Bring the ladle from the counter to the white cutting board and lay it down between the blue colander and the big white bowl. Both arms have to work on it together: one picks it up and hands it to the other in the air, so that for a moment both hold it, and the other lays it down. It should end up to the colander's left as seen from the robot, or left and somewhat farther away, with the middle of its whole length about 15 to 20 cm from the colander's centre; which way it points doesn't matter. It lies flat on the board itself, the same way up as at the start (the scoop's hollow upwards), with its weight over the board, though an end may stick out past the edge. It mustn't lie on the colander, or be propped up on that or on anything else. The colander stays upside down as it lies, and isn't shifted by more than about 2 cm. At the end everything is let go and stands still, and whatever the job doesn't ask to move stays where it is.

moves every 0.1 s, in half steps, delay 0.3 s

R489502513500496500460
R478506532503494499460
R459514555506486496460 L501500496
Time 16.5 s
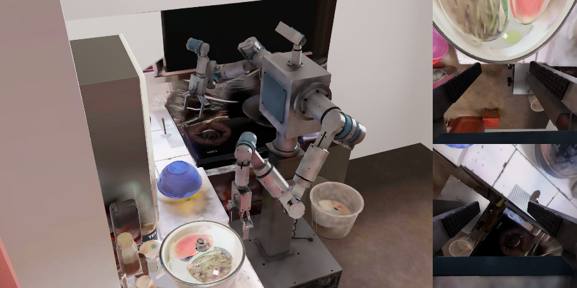C534 R466777721480597487418491556092e491752775 L519788523499600499464501593093e568756523

R444518571508478495476e525460590
R439522582509472493492e523456585
R435524587511466493500
R435530585511464493500
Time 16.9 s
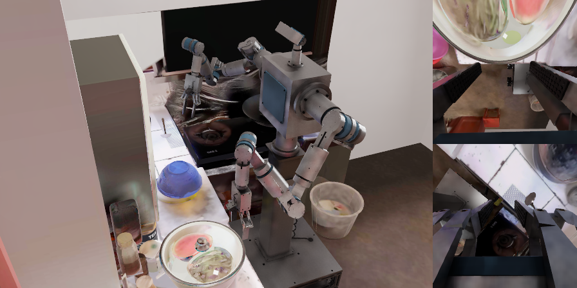C534 R459779727483598487412491546042e493750782 L519788523499600499464500593093e568757523

R434532583512462491500
R437538581512462491500
R438540578512464491500
R441546576511468493500
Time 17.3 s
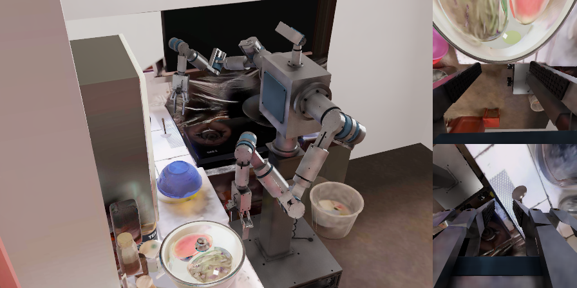C534 R444785743491599491402493517038e495743794 L519788523499600499464500593093e568757523

R442550573508470495500
R452554563506480496500e491508484
R459552555505490498500e492514480
R476540536
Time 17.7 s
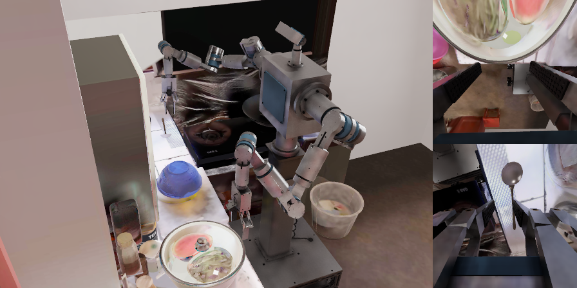C534 R431795759498600497401497488038e493739794 L519788523499600499464500593093e568757523

R488522521
R498510512
R502502507
R502500505
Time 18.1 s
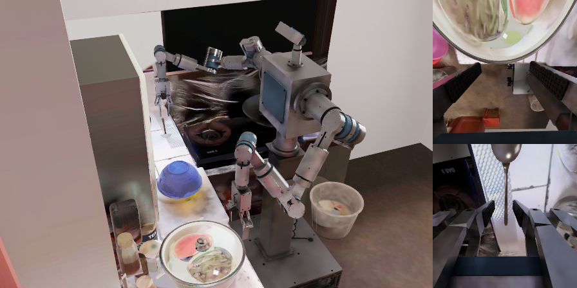C534 R422803768499600500402499480038e491740792 L519788523499600499464500593093e568757523

R505500504
R505500504
R503498503
R503498503
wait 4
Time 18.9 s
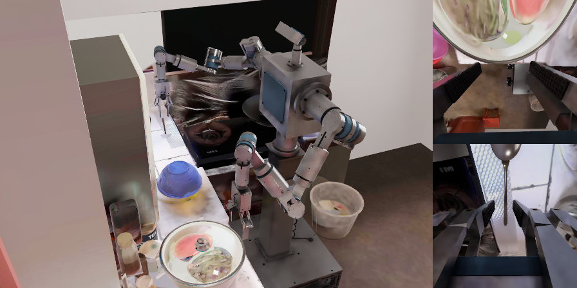C534 R422805769499600500402499480038e491741792 L519788523499600499464500593093e568757523

R495512513498500499489
R490522526499500497489
R488540534501502498493
R488554534
R492554523
R496548511
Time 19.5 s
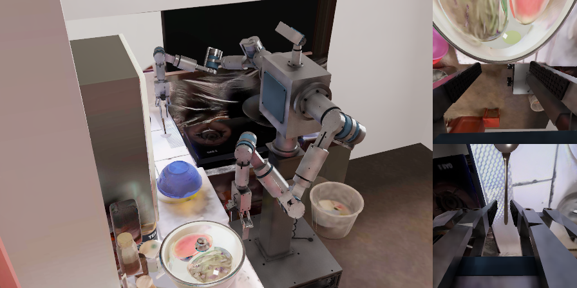C534 R421808772500600499402500480027e492741792 L519788523499600499464500593093e568757523

R498532506e505518487
R499520502e505516487
R501510498
hold
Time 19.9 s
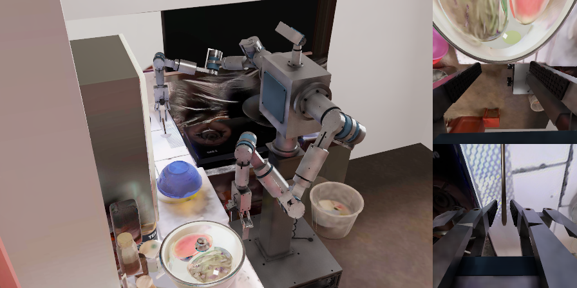C534 R419817777500600500402500481027e493742792 L519788523499600499464500593093e568757523

hold
hold
R498502499500498500495
R498502499500498500495
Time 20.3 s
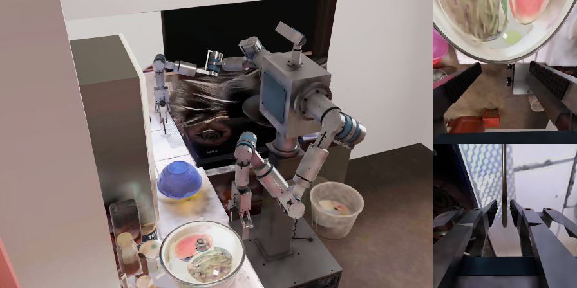C534 R419820777500600500402500481027e493744791 L519788523499600499464500593093e568757523

R498504499
R498504499
R496504499
R498504499
R500504500
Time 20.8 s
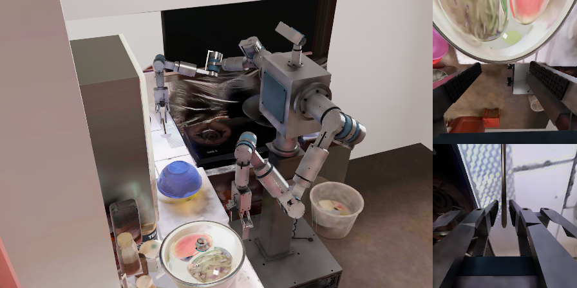C534 R419820777500600500402500480023e493745790 L519788523499600499464500593093e568757523

R500506500
R498506499
R500506500
R500506500
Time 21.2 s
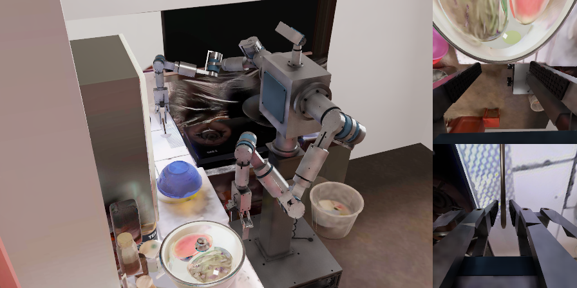C534 R418821777500600500402500480023e493745790 L519788523499600499464500593093e568757523

R498504499
R500500500
hold
R500500500
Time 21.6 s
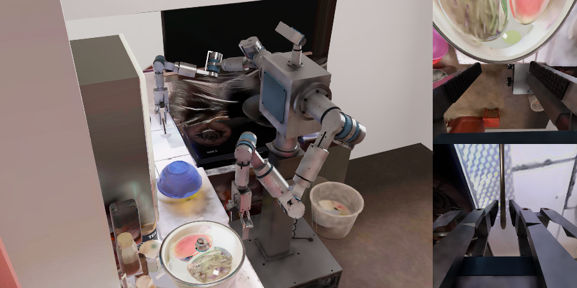C534 R418822777500600500402500480023e493745790 L519788523499600499464500593093e568757523

R500498500
hold
R500498500500500500477
R499498502500500500477
R499498502500500500489
R502500501500500500491
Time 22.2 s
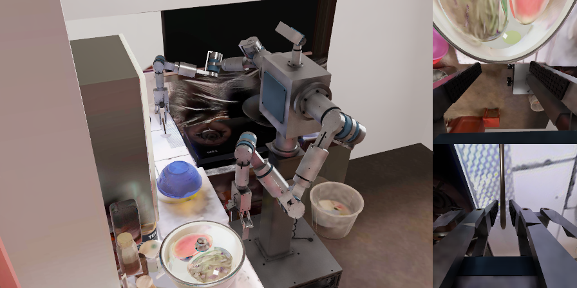C534 R419822777500600500402500481017e493745790 L519788523499600499464500593093e568756523

R500492500500500500491
R498486499500500500491
R500476500
R500468500
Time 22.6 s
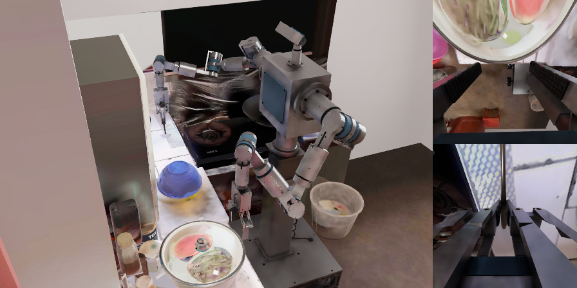C534 R419821777500600500402500481010e493745790 L519788523499600499464500593093e568756523

R499464502
R497462501
R498470499e493498491
R498480499e494504487
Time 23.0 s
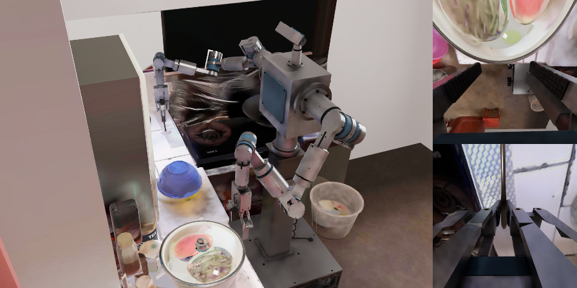C534 R419816777501600500402501481010e492743790 L519788523499600499464500593093e568756523

R501492498
hold
hold
hold
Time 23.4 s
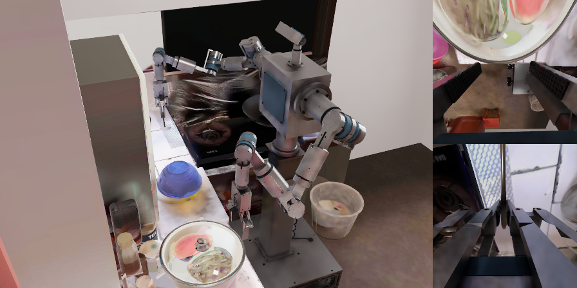C534 R419810777500600500402500481010e491743789 L519788523499600499464500593093e568757523

hold
R509488488500496500491 L495492513501504503500
R515474476 L490482526501510504500
R529458449500492500491 L479472552502518507500
R540446425500486500491 L470464572502524507500e470480506
R541448409500484500491 L466464583503526510460e467476503
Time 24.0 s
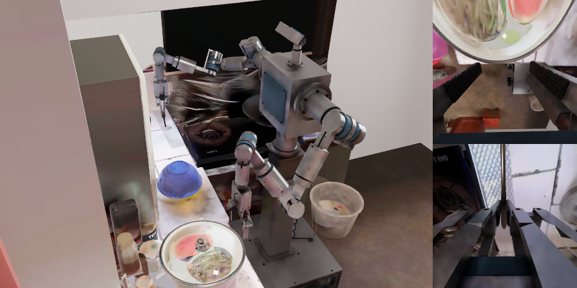C534 R420808776500600500402500480010e491743789 L519787524499600499466500594093e567756524

R540454402500486500491 L462466586502528511460
R540460395500486500491 L460472592502528511460
R537464390500484500491e474518435 L459474591502528511474e468476512
R534470389498484499491e473516427 L459476591503528510491e471472502
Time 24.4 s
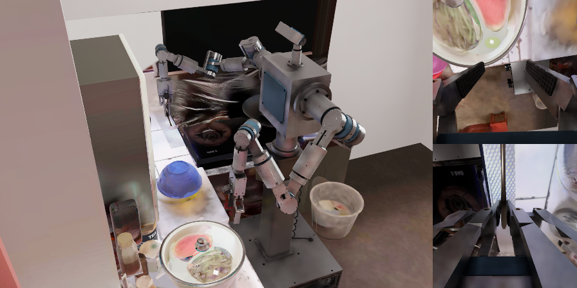C534 R428798760501600501404501471010e490744786 L513780539493600502482497598072e561753526

R534474387498486499491 L461480590503528510500
R533476384500486500491 L460482592502528511500
R529478383499484502491 L459484591502528511500
R529482383499484502491 L458486593503528510500e472476518
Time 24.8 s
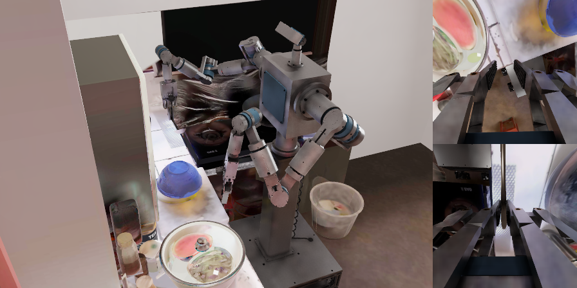C534 R436791736501600500408501461010e485747773 L504775559486599506503495600036e553748530

R529484383500486500491 L458486593503528510500e472476518
R528488382500484500491 L459490591502528511500
R526488382500484500491 L458492593502528511500
R526490382500486500491 L458494593502528511500
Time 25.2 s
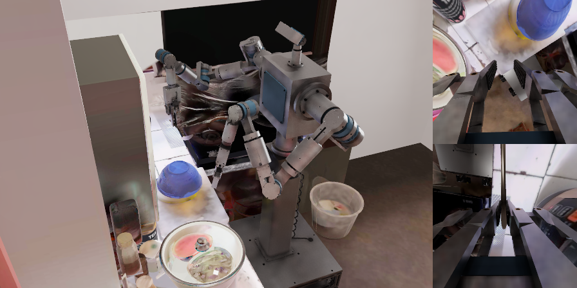C534 R443786712500600500412500452010e480747756 L495772578480597512525494597036e547745536

R524490381500486500491 L458496593503526510500
R522492380500484500491 L458500593503526510500
R522494380499484502491 L456502593504528512500
R521496382499486502491 L459508591504526512500
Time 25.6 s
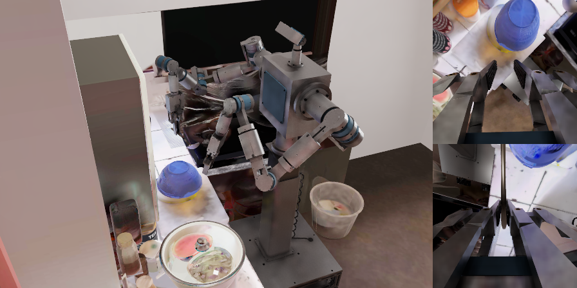C534 R448784687500600500418500443010e477745737 L486770598475595518545495589036e542741543

R521496384500486500491e521476401 L459512589503526510500e483482524
R518496398500488500491e533484401 L464514576502524507500e487482519
R517498412500490500491 L471516564502518507500
R510500442500494500491 L483514543502512505500
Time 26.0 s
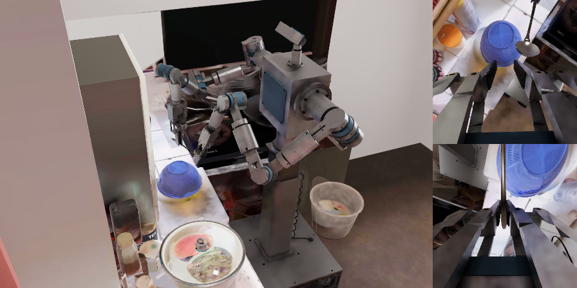C534 R453783663500600500424500435009e479740718 L477772618472592526562497578036e539739550

R506498466 L489510524501508503500
R503500486 L495506509
R502500494
hold
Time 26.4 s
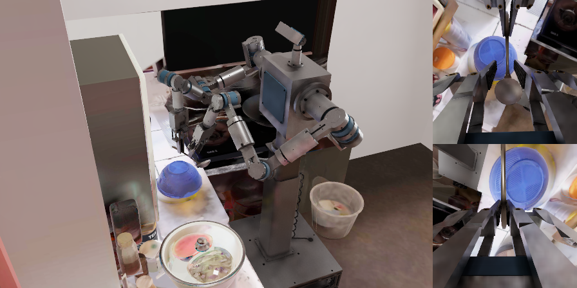C534 R455783648500600501428500430009e485737703 L472774629471591531572499570036e537737553

hold
L498514506501500503494
L494528511503500503494
L491538514503500503490
L488542515503500503494
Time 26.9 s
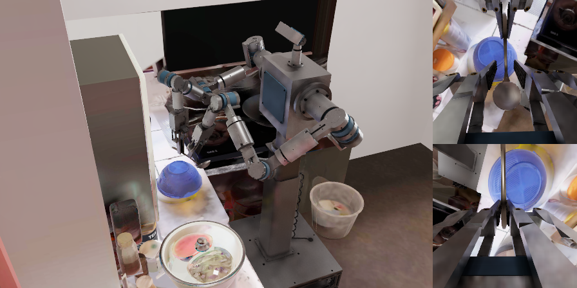C534 R456783646500600501428500430009e486737701 L471775630471591531572500569035e537738553

L492530510503500503489
L496518505501500503492
L497510501500500500479
L499502502500500500484
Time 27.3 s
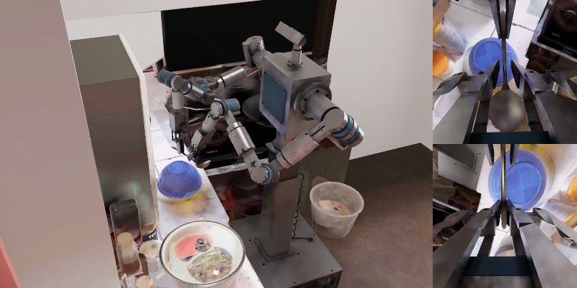C534 R455783646500600501428500430009e486737701 L469782633469589533572500569023e540743553

L499500502500502500492
L500500500500500500492
L500500500500500500492
hold
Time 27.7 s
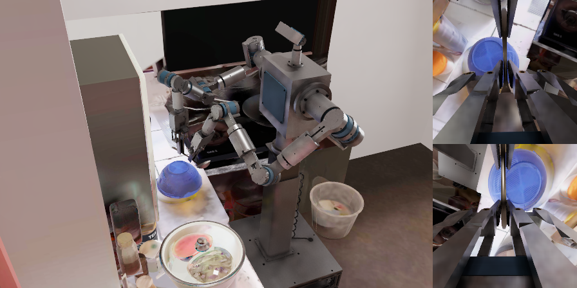C534 R455783647500600501428500431009e486737701 L468784633468589533572500569010e541744553

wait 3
R502500501500498500540
R500500500500498500540
R500498500500500500534
R500496500500500500514
R499484502 L502500484
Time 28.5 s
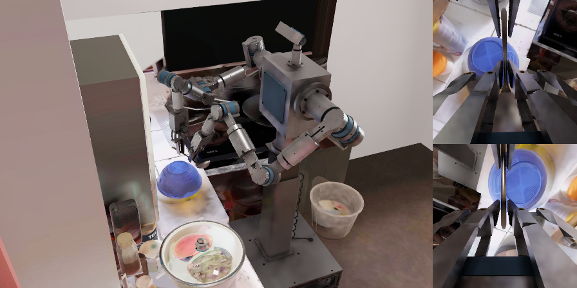C534 R455783647500600501429500430026e486737701 L468784633468589533572500569010e541744553

R501474504 L502500465500496500492e512514490
R502464524 L500502436498488499492e519520477
R503456544 L497504414499482497492
R502468560 L491508401499478497492
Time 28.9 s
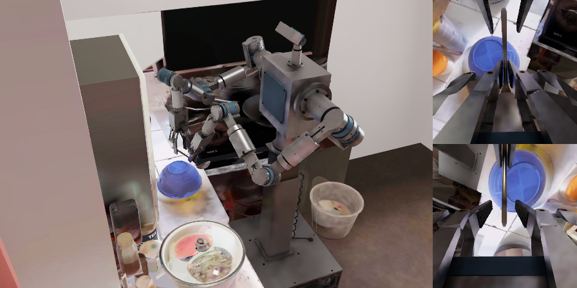C534 R455781647500600501429500430048e486737700 L469784631468589533572500569010e541744552

R500484570 L485512399499476497492
R502496566 L480522401499474497492
R500500558 L478530403499474497492
R501500539 L476548413497478497492e528524482
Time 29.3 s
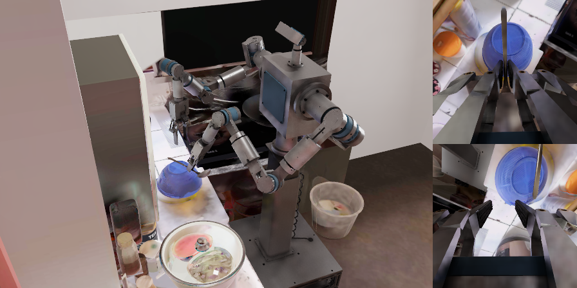C534 R456773656499600500429500430048e485737702 L467785613465589528562500578010e545748545

R501502522 L475562423499478497492e529528489
R501500509 L481576446501484498492
L485584460498492499492
Re509504488 L491576478
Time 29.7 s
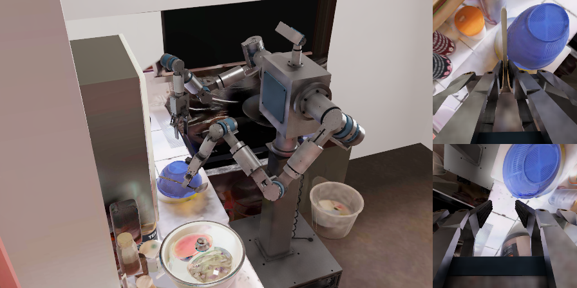C534 R456773666499600500429500430048e483740708 L462793594462590520547500588010e551751539

Re510504489 L498564489
L499540496
L500522500
L500510500
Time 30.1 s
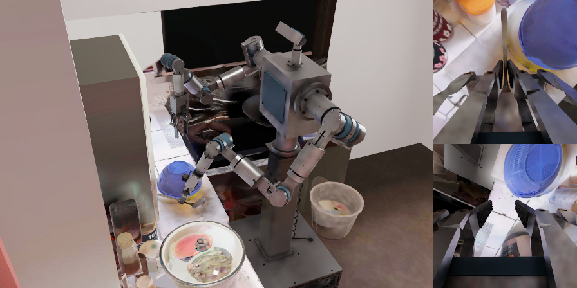C534 R455773667499600500429500430048e484741708 L459809587462591518542500591010e556757537

hold
hold
hold
hold
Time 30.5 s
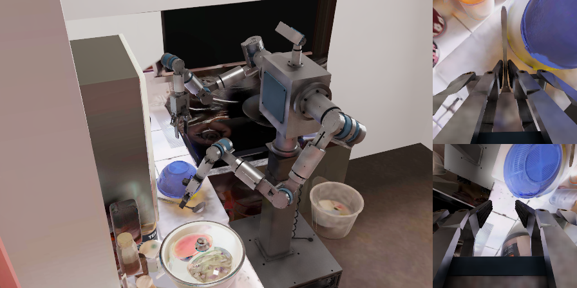C534 R456773667499600500429500430048e484741708 L460813587462591518542500591010e558759537

hold
L500502500
L500506500
L500506500
L500506500
L500504500
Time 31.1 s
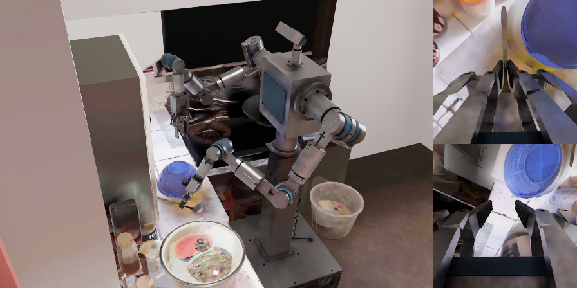C534 R456773667499600500429500430048e484741708 L459813587462591518542500591009e558759537

L500504500
L500506500
L500506500
L500506500
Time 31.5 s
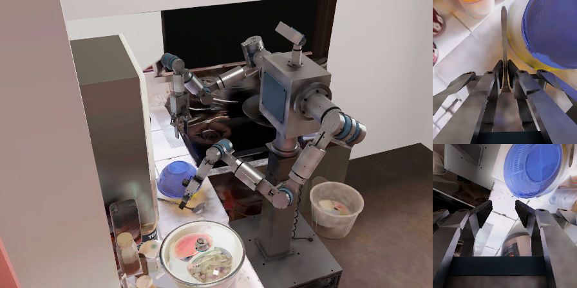C534 R456773667499600500429500430048e484741708 L459814587462591518542500591009e559759537

L500504500
L500504500
L500506500
L500506500
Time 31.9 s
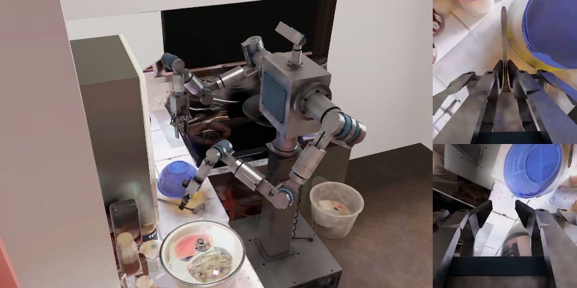C534 R456773667499600500429500430048e484741708 L459815587462591518542500591009e559759537

L500506500
L500500500
L500500500
L503500499
